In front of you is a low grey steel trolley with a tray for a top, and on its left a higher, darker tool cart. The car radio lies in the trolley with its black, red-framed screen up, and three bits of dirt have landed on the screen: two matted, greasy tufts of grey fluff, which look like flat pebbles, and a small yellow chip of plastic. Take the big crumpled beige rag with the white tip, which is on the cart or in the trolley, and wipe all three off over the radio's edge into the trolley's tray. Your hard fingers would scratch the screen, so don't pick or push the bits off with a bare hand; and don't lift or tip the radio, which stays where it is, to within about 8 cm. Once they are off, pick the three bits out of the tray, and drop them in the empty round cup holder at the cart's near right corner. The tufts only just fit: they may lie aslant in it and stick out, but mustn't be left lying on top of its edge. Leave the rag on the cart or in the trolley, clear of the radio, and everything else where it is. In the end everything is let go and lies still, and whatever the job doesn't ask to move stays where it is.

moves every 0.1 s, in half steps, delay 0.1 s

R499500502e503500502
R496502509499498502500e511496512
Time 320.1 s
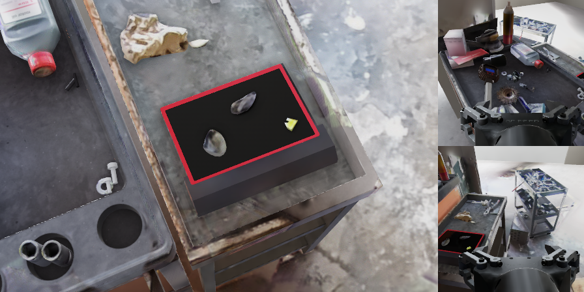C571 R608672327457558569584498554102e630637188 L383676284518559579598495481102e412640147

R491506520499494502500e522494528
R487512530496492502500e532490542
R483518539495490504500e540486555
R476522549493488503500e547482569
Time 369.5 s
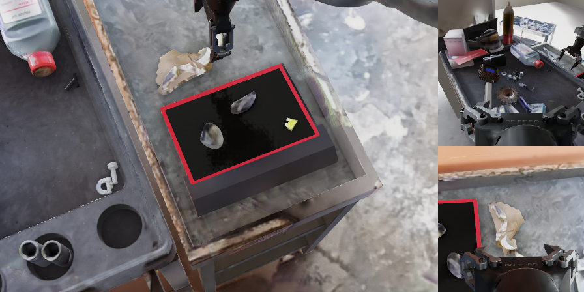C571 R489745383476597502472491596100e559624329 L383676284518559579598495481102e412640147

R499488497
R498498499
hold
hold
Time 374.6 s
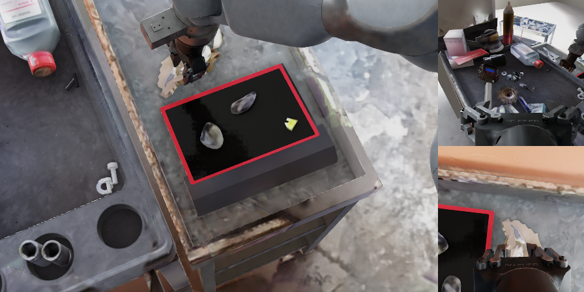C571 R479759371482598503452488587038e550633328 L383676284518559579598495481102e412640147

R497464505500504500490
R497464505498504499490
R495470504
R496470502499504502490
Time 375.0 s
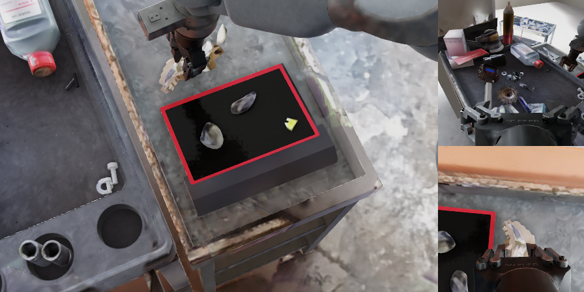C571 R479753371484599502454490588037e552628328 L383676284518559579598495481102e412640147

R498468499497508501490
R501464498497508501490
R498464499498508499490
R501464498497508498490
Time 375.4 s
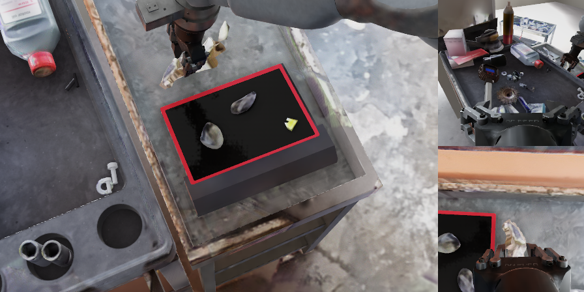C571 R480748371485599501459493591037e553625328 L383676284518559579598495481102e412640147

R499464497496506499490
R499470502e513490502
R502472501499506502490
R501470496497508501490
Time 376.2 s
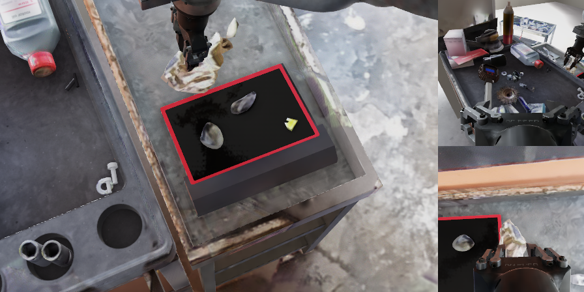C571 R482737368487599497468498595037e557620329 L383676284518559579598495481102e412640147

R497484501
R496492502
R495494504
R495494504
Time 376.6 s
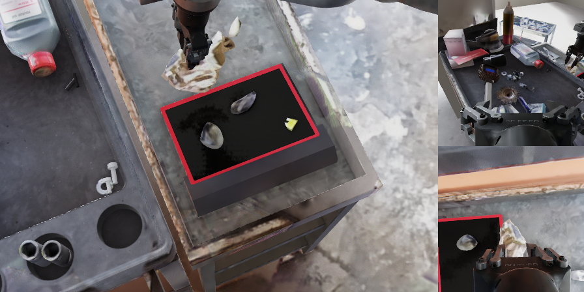C571 R483736368487599497468499595037e558618329 L383676284518559579598495481102e412640147

R495494504
R496494502
R496496502
hold
hold
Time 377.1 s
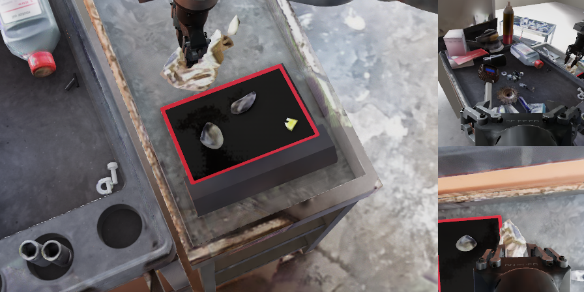C571 R482735368487599497469499595037e558618329 L383676284518559579598495481102e412640147

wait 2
R500512500502504504490
R497524501504508505490
R499534494504508505490
R495534494504508505490
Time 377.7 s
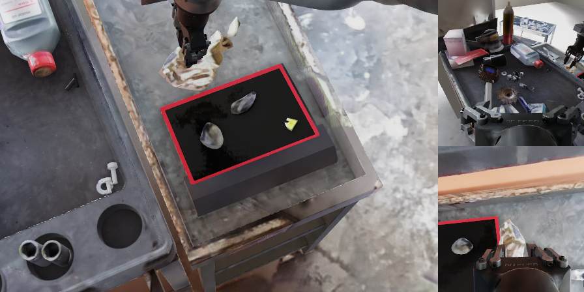C571 R481738369484599501473495596037e559620329 L383676284518559579598495481102e412640147

R499522494e498502499
R498520499502504504490e496498499
R500524510505506503490
R501530506505508503490
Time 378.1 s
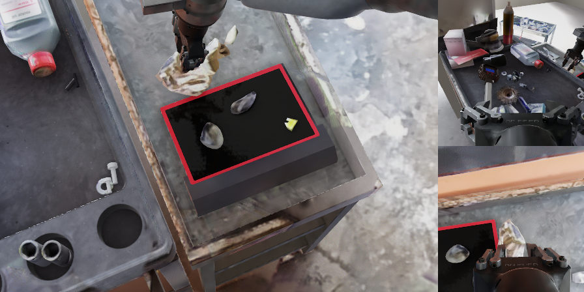C571 R480743370481598504477492597037e560622329 L383676284518559579598495481102e412640147

R502532504505508503490
R495524511504506505490
R491518516502506504490e484504499
R493516524502508504490e478500500
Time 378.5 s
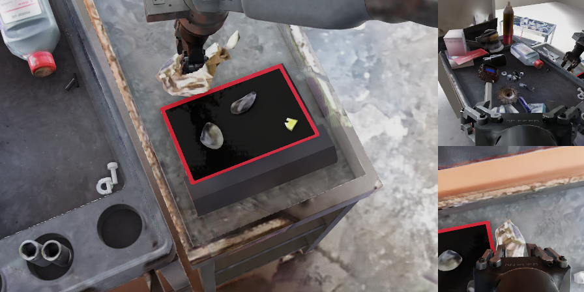C571 R479747372477597507483489598037e560625329 L383676284518559579598495481102e412640147

R494514530505506503490
R498514523503504502490
R495516518502504501490
R491516520
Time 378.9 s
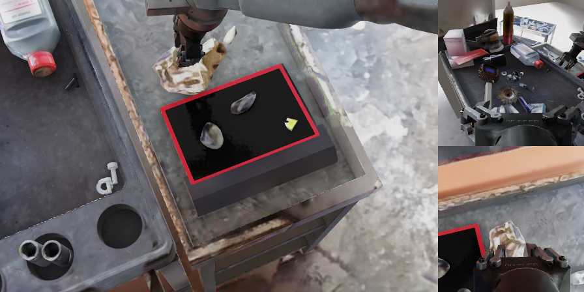C571 R478750377476597510487487598037e557627329 L383676284518559579598495481102e412640147

R491518523503504502490
R493520524503504502490
R494520523502504501490e475510497
R491518523e467510494
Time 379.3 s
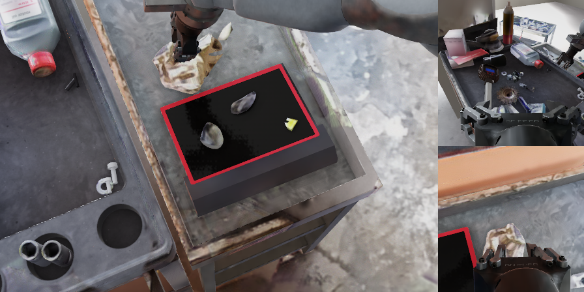C571 R475753381474596511490486598037e554631328 L383676284518559579598495481102e412640147

R495520525
R496524524
R497522518
R498518513
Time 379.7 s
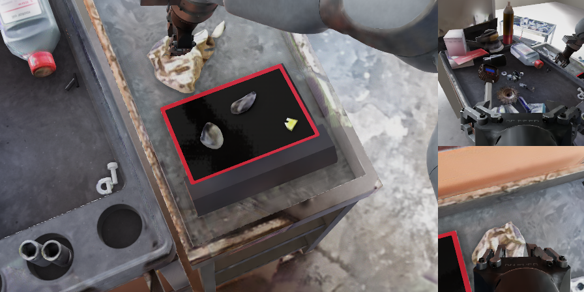C571 R474756385474596512490485598037e548634327 L383676284518559579598495481102e412640147

R498514513
R500510510503500499530
R502506504502500501530
R503502499500500500527
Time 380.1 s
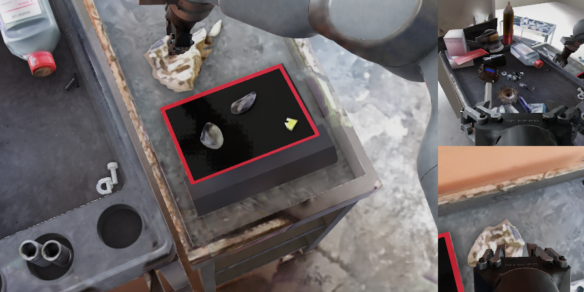C571 R473758387474596513490484598047e546637326 L383676284518559579598495481102e412640147

R504504498498500499510
R502504497
hold
hold
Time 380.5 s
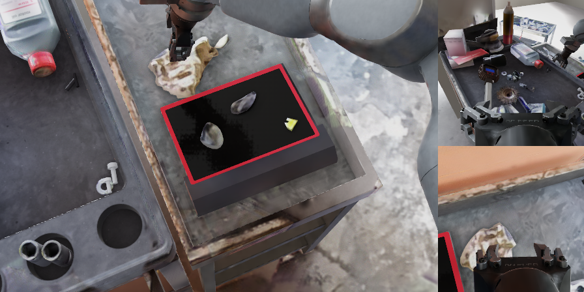C571 R473758387474596512490485598065e546636326 L383676284518559579598495481102e412640147

hold
R502490497500504500500
R502478494500508500500
R502468494499510502500
R500466493499510502500
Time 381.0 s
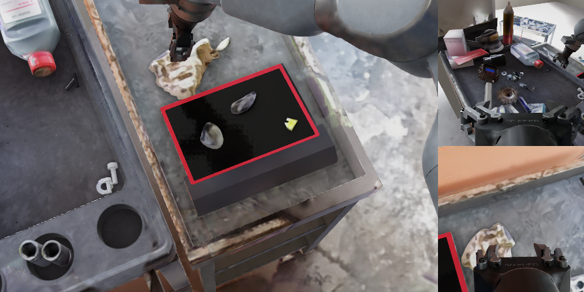C571 R474756386475596513494485599065e548634327 L383676284518559579598495481102e412640147

R502466494499512502500
R500468493499510502500
R504474488498520503500e518468505
R506478480497532505500e525468505
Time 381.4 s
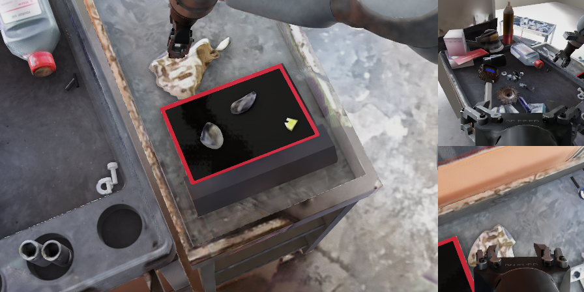C571 R474750385476596515503485599065e552630328 L383676284518559579598495481102e412640147

R510488485497520501500
R507494486497520501500
R504496488498530503500
R504500481497534505500e514490500
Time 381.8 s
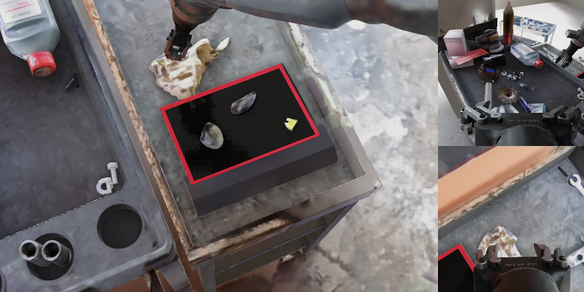C571 R476748383478596519525486596065e556626329 L383676284518559579598495481102e412640147

R506504477494536505500e507486500
R511504484496534502500
R513506482496536502500
R509508477497536505500
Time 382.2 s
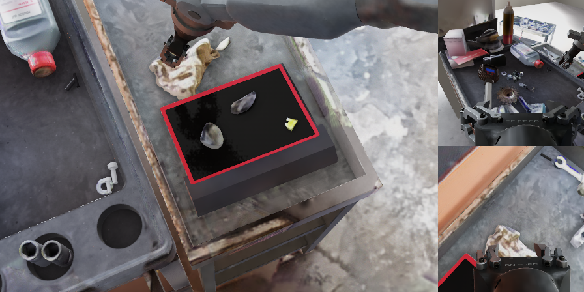C571 R479749379481596522550490586065e559626329 L383676284518559579598495481102e412640147

R504506476497532505500e497486501
R503504482496520502500e479466502
R508500496501516498500
R509502494499522502500
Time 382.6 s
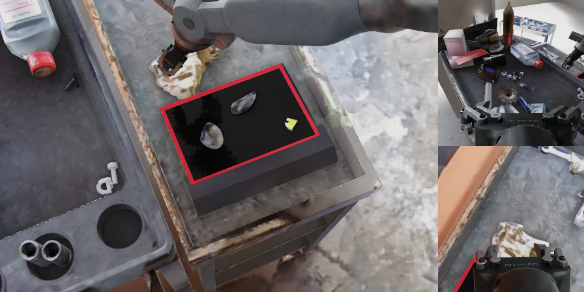C571 R479750376483596524564493576065e560625329 L383676284518559579598495481102e412640147

R506506485496522502500e493488500
R504504488498522503500e487482501
R506500495500518500500
R507502493499516502500
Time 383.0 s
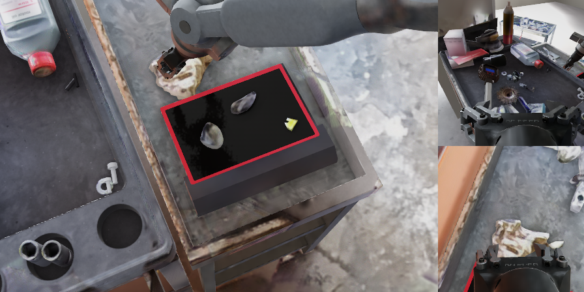C571 R481751374486596525577495564065e559624329 L383676284518559579598495481102e412640147

R503502492499516502500
R500502493499512502500
R500502493499510502500e493494500
R503502492499514502500e494492501
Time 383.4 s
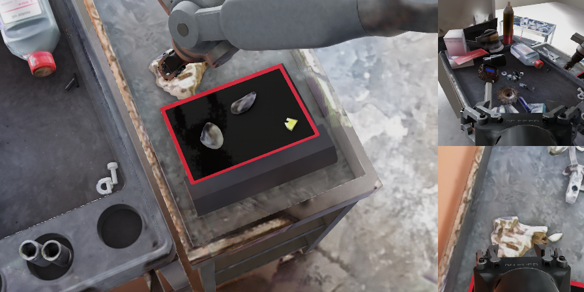C571 R482751372487596525582496557065e559624329 L383676284518559579598495481102e412640147

R505502493499516502500
R503502492499516502500
R502502494499512502500
R501502491499514502500
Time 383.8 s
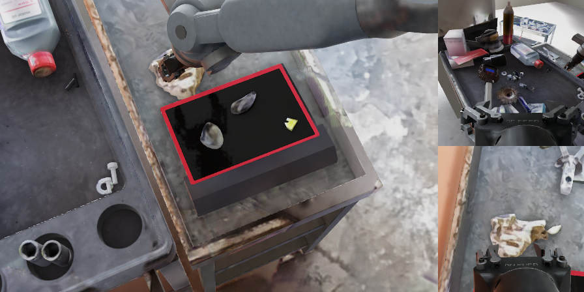C571 R483752371489596526588497548065e559624329 L383676284518559579598495481102e412640147

R503502492498516503500
R502502490496516502500
R503502495499514502500e516522499
R499500497499506502500e514520500
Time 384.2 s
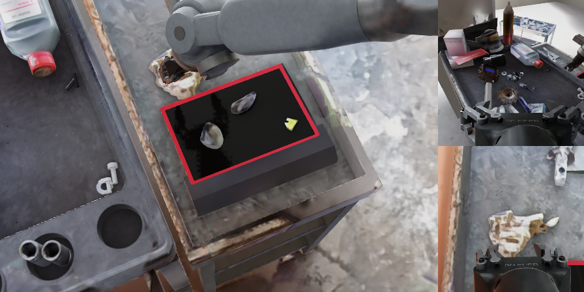C571 R484752370491596526592498539065e560625329 L383676284518559579598495481102e412640147

R498500496
hold
R498498503
hold
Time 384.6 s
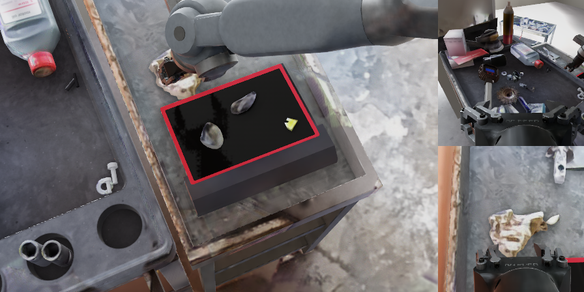C571 R483753369491596526593498538065e561627329 L383676284518559579598495481102e412640147

hold
hold
hold
hold
R498508492497500498515
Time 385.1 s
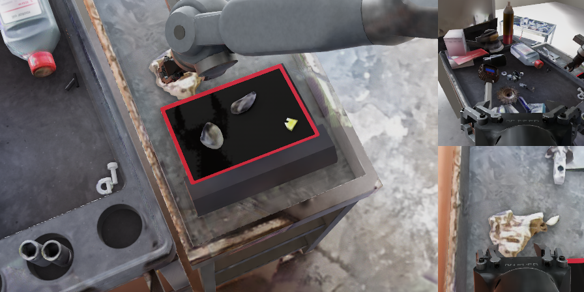C571 R483753369491596526593499538065e561628329 L383676284518559579598495481102e412640147

R497514486495498497515
R496516485492498497511
R497516486492498497500
R497514491494498498500
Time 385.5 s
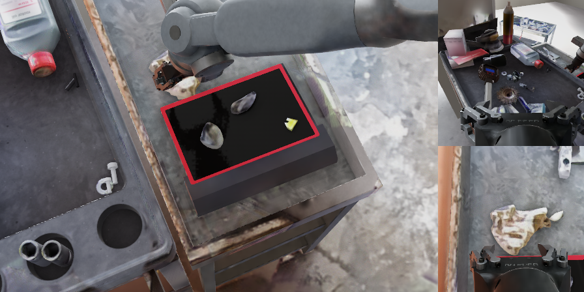C571 R483755367493598521592498539080e559629329 L383676284518559579598495481102e412640147

R497508493
R501510498
R501512498e501518498
R501516498e499520497
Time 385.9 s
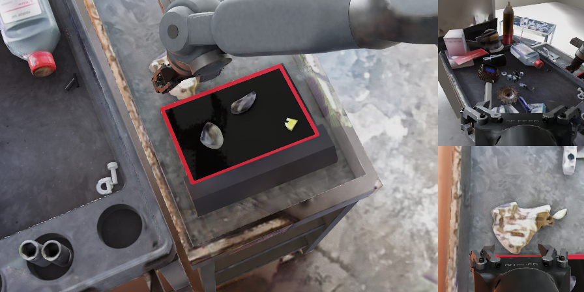C571 R482757366493598519592499540080e558630328 L383676284518559579598495481102e412640147

R501514498
R502512501
R500510500
R500510500
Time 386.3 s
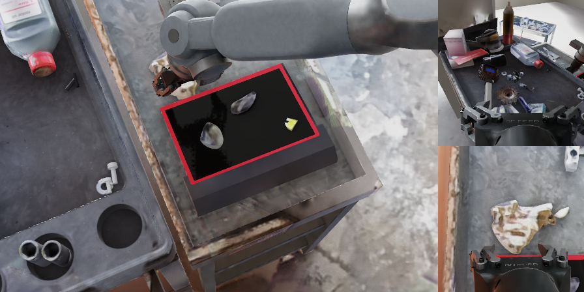C571 R482759366493598519592499539080e558633328 L383676284518559579598495481102e412640147

R502512501
R502512501
R502512501
R502512501
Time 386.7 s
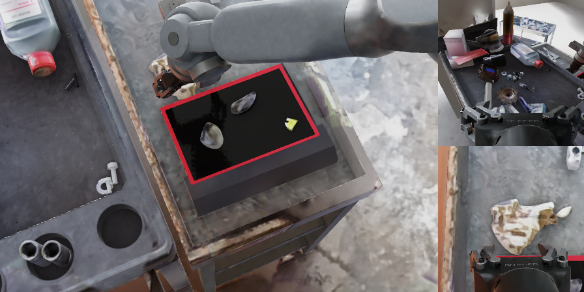C571 R482761366493598519592499539080e558634328 L383676284518559579598495481102e412640147

R503510499
R503510499
R502510501
R502508501
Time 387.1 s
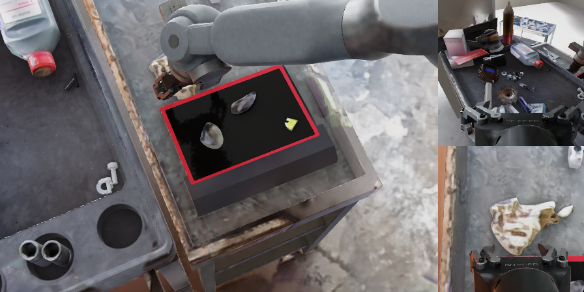C571 R482763366493598519592499539080e557635328 L383676284518559579598495481102e412640147

R502506501
R502504501501500498460
R502504501501500498460
R502502501501500498460
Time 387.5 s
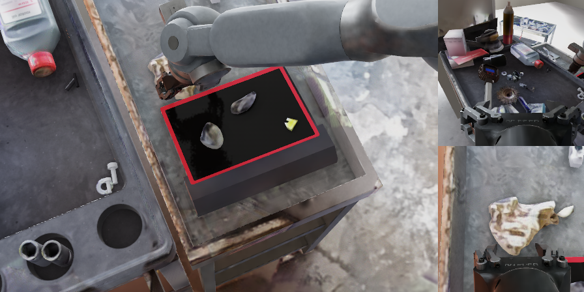C571 R482764366493598519592499539061e557636328 L383676284518559579598495481102e412640147

R503502499500500500460
R503502499500500500461
R503502499500500500471
R501500498500500500472
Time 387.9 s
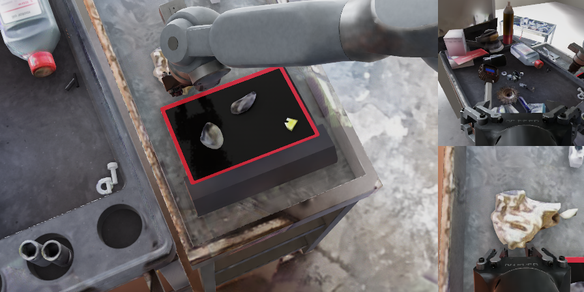C571 R482764366493598520592499539029e557636328 L383676284518559579598495481102e412640147

R501500498500500500472
R501500498500500500472
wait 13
R499500502500500500540
R499500502500500500540
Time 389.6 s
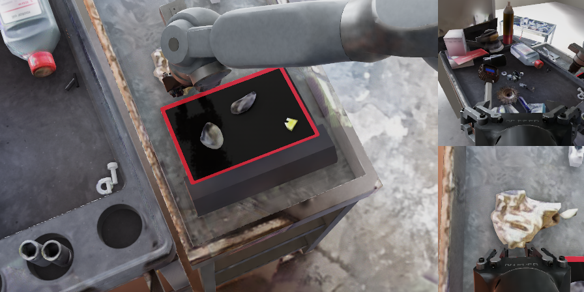C571 R482764366493598520592499539032e557636328 L383676284518559579598495481102e412640147

R499500502500500500540
R500500500500500500533
R500500500500500500519
R500500500500500500510
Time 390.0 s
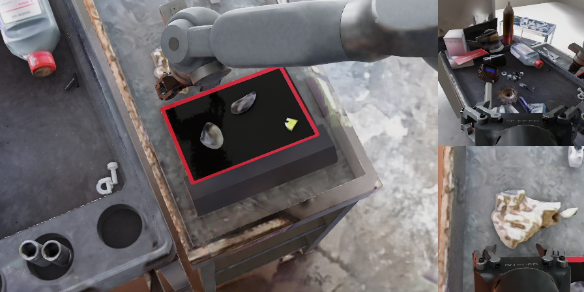C571 R482764366493598520592499539082e557636328 L383676284518559579598495481102e412640147

hold
hold
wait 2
R498492503498512499500
R493486507497526498500
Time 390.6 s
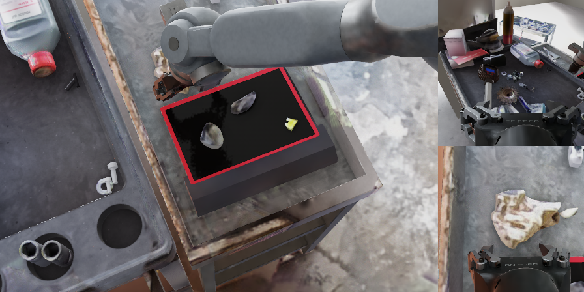C571 R483764366495598519593498536084e557636328 L383676284518559579598495481102e412640147

R486486510497524501500
R487490508499516502500
R493494507499514502500
R490494508499514502500e503526495
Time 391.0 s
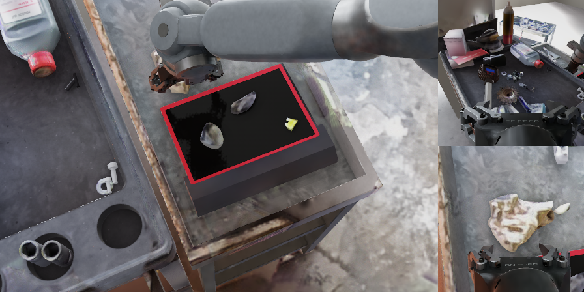C571 R482762367497598518597498524084e555637327 L383676284518559579598495481102e412640147

R492496504500512500500e506530495
R493500503497514501500
R493502507497518501500
R490500510499518502500
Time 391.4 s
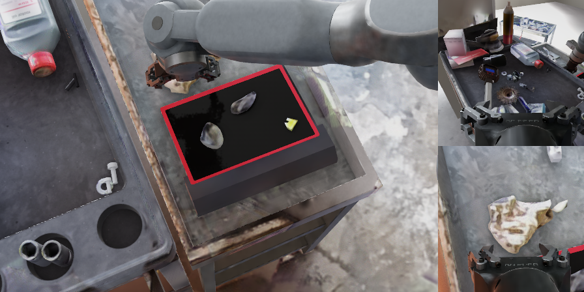C571 R481761368500598518599498515084e555641327 L383676284518559579598495481102e412640147

R492502504499510502500
R496504502e503522495
R497504501e505520496
R497502498
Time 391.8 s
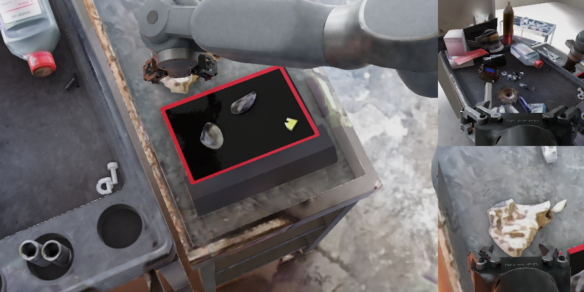C571 R480762369500598517600498509084e554643326 L383676284518559579598495481102e412640147

hold
hold
R499498504500500500493
R498500506500500500493
R497500505500500500460
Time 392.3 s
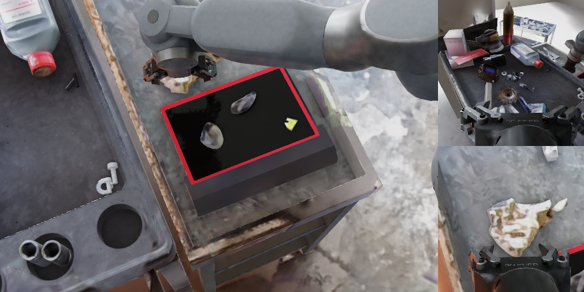C571 R480762370500599517600498508079e554644326 L383676284518559579598495481102e412640147

R496500499500500500460
R497500498500500500460
R497500498500500500460
R499500497500500500460
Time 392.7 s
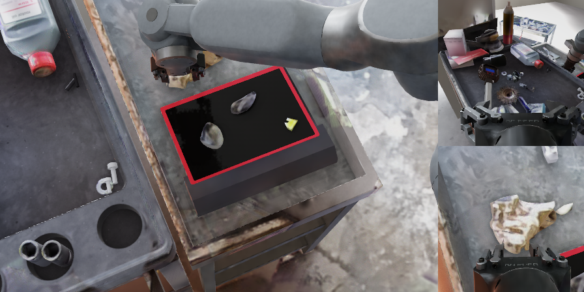C571 R479762370500598517600498508044e554644326 L383676284518559579598495481102e412640147

R499500497500500500460
R499502497500498500460
hold
hold
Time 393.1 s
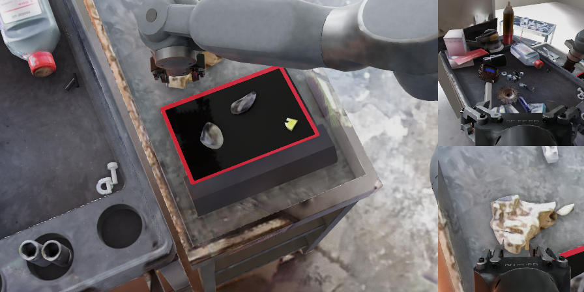C571 R479762370500598517600498509044e554644326 L383676284518559579598495481102e412640147

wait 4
R499490502
R499482502
R499472504
R499466504500498500490
R498464506
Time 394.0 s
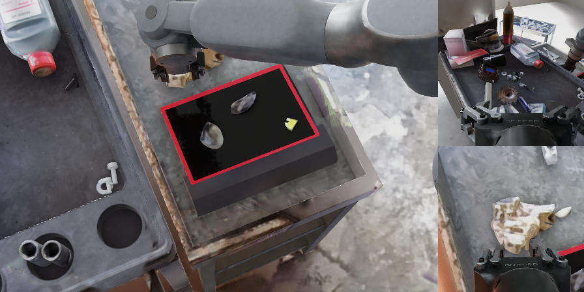C571 R480758370500599517599498510043e555642326 L383676284518559579598495481102e412640147

R498472506499498502490e513498502
R501472506499496502490e516498501
R505470503497496501490
R504466505498494499490
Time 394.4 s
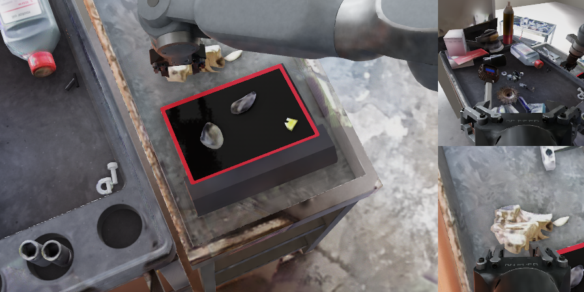C571 R480753370500599516599498513043e557641327 L383676284518559579598495481102e412640147

R501464506500494500490
R502466504500494500490
R502472504497496501490
R504472505497494501490
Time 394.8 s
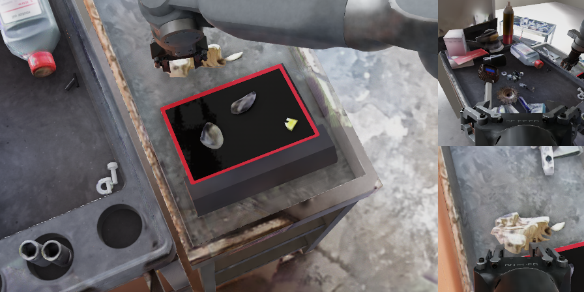C571 R481747369500599514598498518043e560637328 L383676284518559579598495481102e412640147

R508470506500494500490
R509466504500494500490
R509466501497492501490
R508466503497492501490
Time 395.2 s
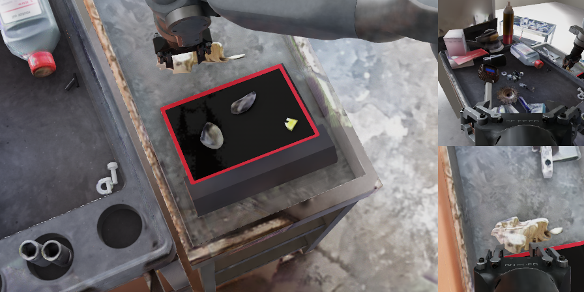C571 R483742369499599512597498524043e562633328 L383676284518559579598495481102e412640147

R509466504498492499490
R503476502
R506478502500496500490
R511474498499494502490
